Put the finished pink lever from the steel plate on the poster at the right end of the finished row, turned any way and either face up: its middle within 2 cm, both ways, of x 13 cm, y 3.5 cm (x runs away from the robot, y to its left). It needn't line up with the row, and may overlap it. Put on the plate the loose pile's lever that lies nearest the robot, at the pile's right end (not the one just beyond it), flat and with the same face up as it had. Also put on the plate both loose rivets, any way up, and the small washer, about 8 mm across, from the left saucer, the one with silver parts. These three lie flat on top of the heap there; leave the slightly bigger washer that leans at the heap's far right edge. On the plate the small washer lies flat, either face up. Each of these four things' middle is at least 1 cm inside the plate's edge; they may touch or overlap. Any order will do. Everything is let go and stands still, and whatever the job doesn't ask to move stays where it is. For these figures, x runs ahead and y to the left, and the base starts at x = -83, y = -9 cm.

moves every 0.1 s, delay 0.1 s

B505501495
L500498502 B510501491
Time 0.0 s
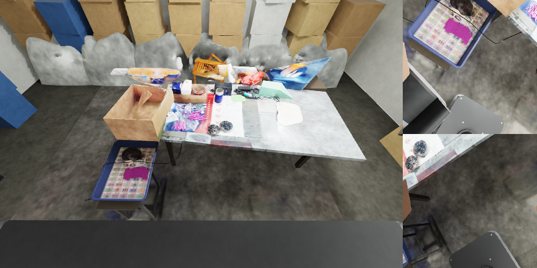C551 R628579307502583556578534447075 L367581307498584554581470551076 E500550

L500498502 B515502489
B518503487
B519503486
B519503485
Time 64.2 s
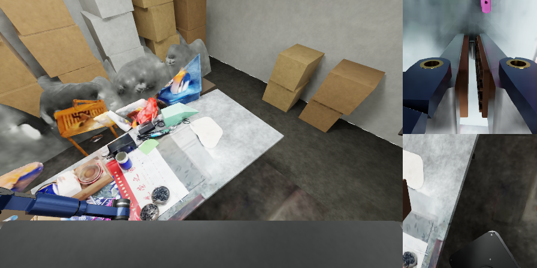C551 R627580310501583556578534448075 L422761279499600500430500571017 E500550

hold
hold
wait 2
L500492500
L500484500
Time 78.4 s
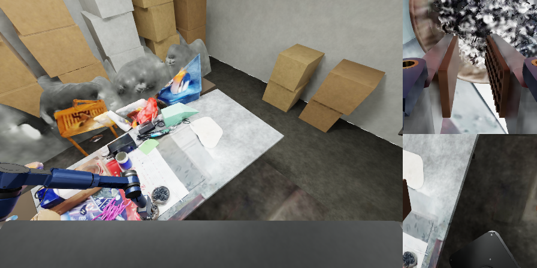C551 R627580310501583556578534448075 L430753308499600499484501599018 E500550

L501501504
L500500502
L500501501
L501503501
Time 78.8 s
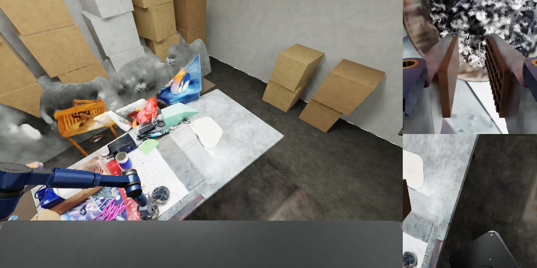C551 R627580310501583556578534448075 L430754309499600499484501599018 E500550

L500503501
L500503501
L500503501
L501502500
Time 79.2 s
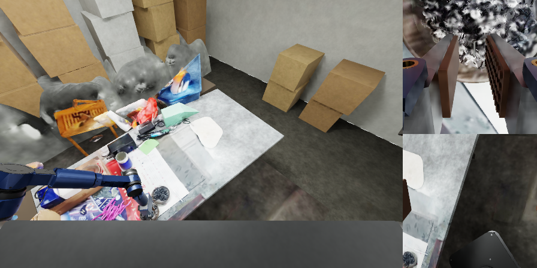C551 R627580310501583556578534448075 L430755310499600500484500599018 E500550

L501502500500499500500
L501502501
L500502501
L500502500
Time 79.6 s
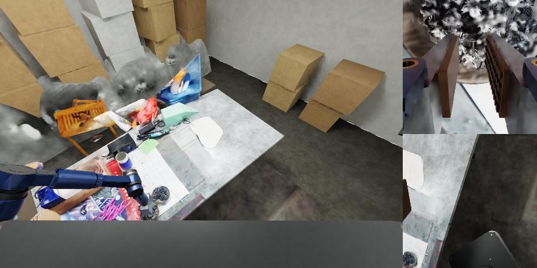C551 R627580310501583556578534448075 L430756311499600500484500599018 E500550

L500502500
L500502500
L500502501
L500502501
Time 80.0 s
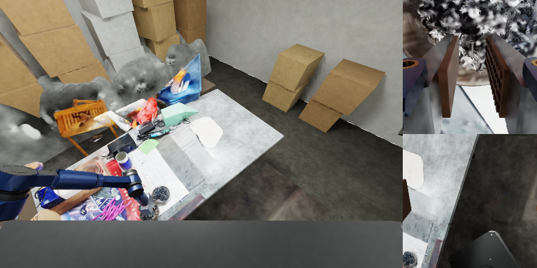C551 R627580310501583556578534448075 L430757311499600499484500599018 E500550

hold
hold
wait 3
L501502500
L501505500
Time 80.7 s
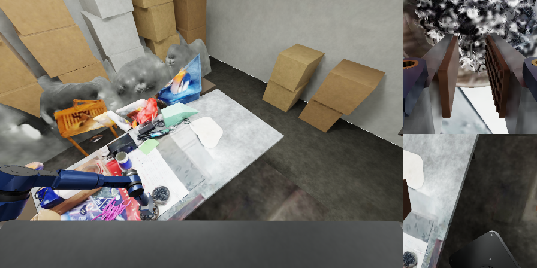C551 R627580310501583556578534448075 L430757311499600500484500599018 E500550

L501505499
L500503499
L500502500
L500502500
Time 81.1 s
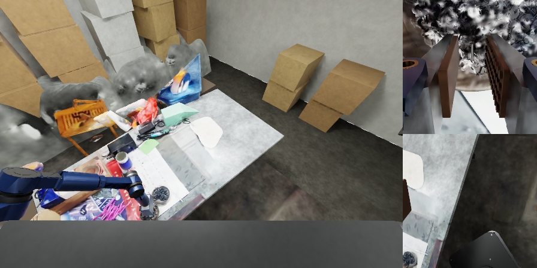C551 R627580310501583556578534448075 L431759311499600499484500599018 E500550

L500501499500500500482
L500500500500500500482
L500500500500500500491
hold
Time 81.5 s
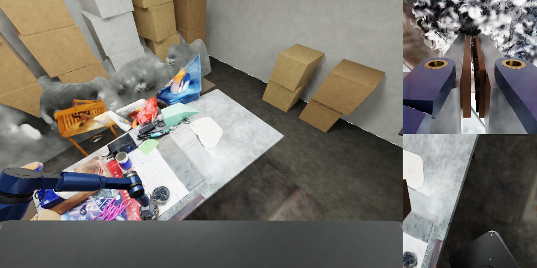C551 R627580310501583556578534448075 L431759311499600499484500599002 E500550

hold
hold
L500493501
L500487500
L499483488
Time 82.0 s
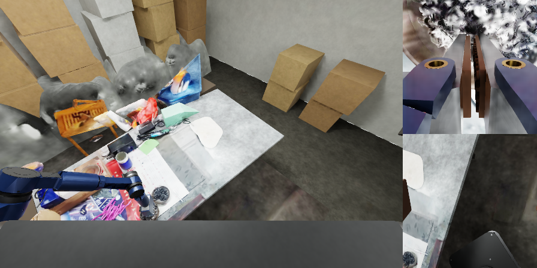C551 R627580310501583556578534448075 L431757310499600499484501599002 E500550

L499480475
L499480472
L499481472
L500489484
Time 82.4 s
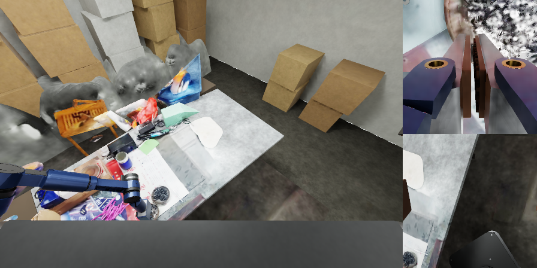C551 R627580310501583556578534448075 L431748299499600499483500599002 E500550

L500498497
hold
hold
hold
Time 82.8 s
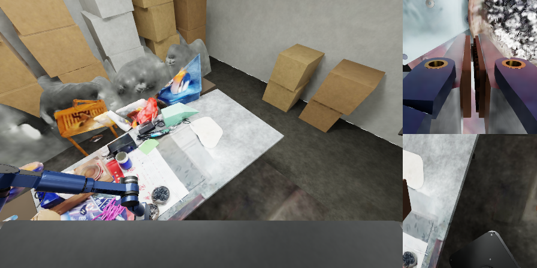C551 R627580310501583556578534448075 L431747297499600499484501599002 E500550

hold
L499502494
L499504489
L500505486
L500505487
L500505487
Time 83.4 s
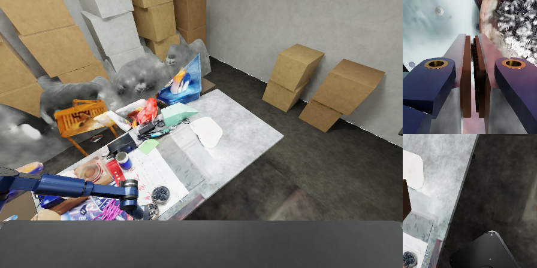C551 R627580310501583556578534448075 L430749293499600500484500599002 E500550

L500504491
L500506492
L500509492
L500511491
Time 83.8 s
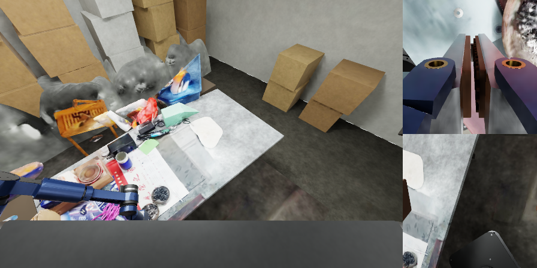C551 R627580310501583556578534448075 L430752289499600499484500599002 E500550

L500511491
L500510490
L500507493
L500508496
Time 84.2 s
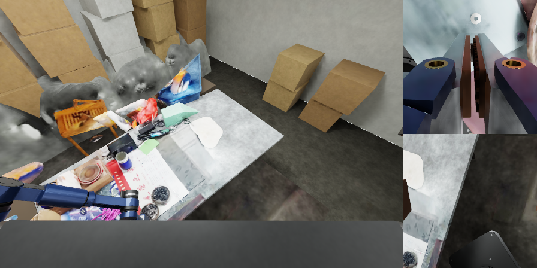C551 R627580310501583556578534448075 L430756286499600499484500599002 E500550

L500512498
L501511498
L501507498
L500504499
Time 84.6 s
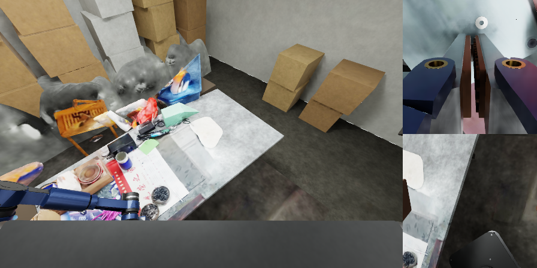C551 R627580310501583556578534448075 L430760285499600500484500599002 E500550

L500502500500500500517
L500500500500500500517
L500500500500500500514
hold
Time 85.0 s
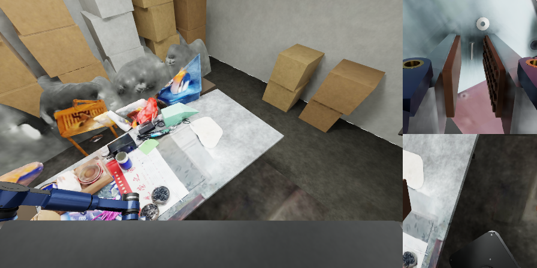C551 R627580310501583556578534448075 L430761285499600500484500599017 E500550

hold
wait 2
L500495500
L500490499
L493481495500496500540
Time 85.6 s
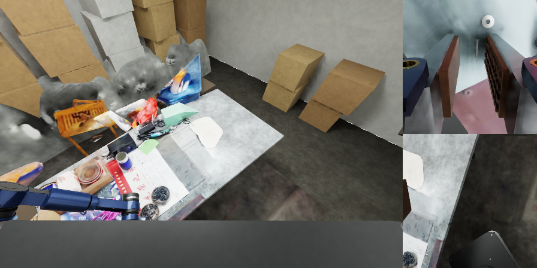C551 R627580310501583556578534448075 L430759284499600499483501599017 E500550

L485473492500492500540
L479466489500491500540
L476461487500491500528
L479467489500492500516
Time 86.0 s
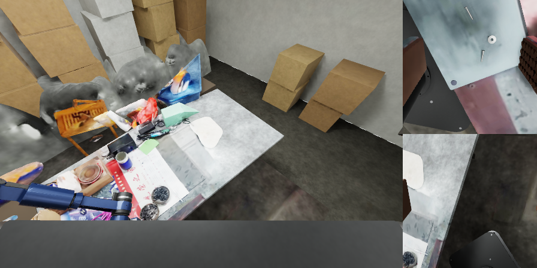C551 R627580310501583556578534448075 L423744280500600499470501595068 E500550

L483474491500492501507
L490486495500495501500
L497497500
hold
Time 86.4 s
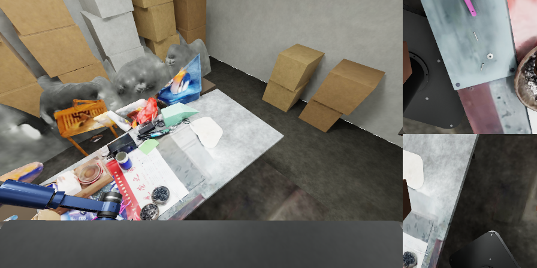C551 R627580310501583556578534448075 L419737277499600499463500593074 E500550

hold
hold
hold
hold
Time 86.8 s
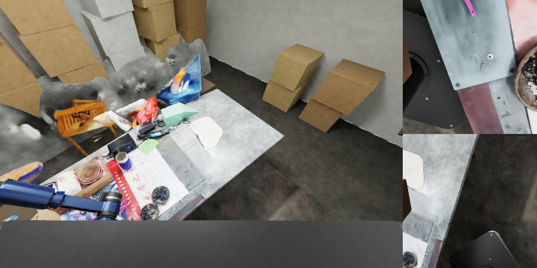C551 R627580310501583556578534448075 L419737277499600499463500593074 E500550

hold
hold
hold
hold
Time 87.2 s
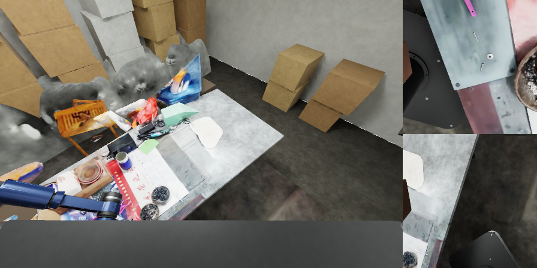C551 R627580310501583556578534448075 L419737277499600499463500593074 E500550

hold
hold
hold
hold
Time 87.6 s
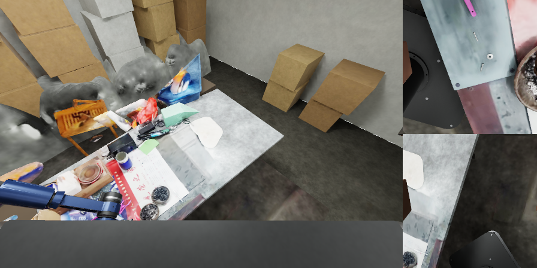C551 R627580310501583556578534448075 L419737277499600499463500593074 E500550

done
